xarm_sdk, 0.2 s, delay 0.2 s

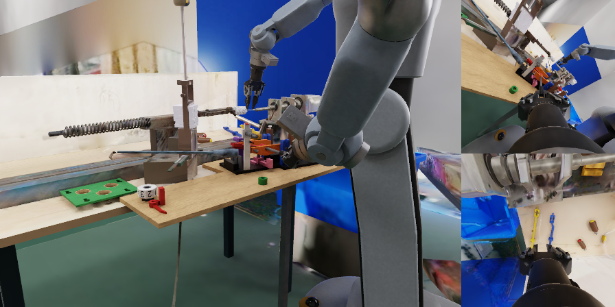R 547 -481 123, 25 -15 -96, 49 87 -1, 29. L 202 70 80, 53 -78 -35, -40 -59 71, 15. Camera -71 926 307, 44 -86 -25, -89 -45 0
right.set_servo_cartesian([546.9, -480.6, 123.4, -179.5, 17.0, 150.6])
right.set_gripper_position(236)
left.set_servo_cartesian([201.7, 69.8, 80.1, 116.3, -38.0, 17.3])
left.set_gripper_position(123)

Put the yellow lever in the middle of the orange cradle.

right.set_servo_cartesian([562.5, -519.4, 92.9, -179.6, 17.4, 145.8])
right.set_gripper_position(240)
left.set_servo_cartesian([202.0, 69.8, 80.1, 116.2, -38.1, 17.4])
left.set_gripper_position(0)
